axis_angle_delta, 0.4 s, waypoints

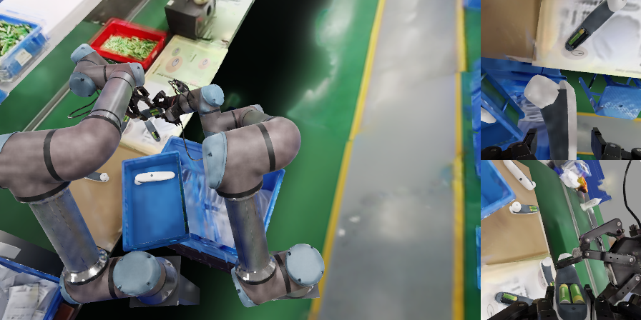R 608 256 286, 25 81 -53, 47 38 80, 36. L 620 291 265, -16 -50 -85, 95 -30 0, 63. Camera -127 -50 1181, 49 -2 -87, -5 -100 0

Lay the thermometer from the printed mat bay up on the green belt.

right position: 0.1 -0.1 0.0; rotation: 0.25 0.81 -0.53 52.2; gripper: 0.0
left position: 0.0 0.0 0.0; rotation: -0.25 0.28 0.93 0.6; gripper: 6.3
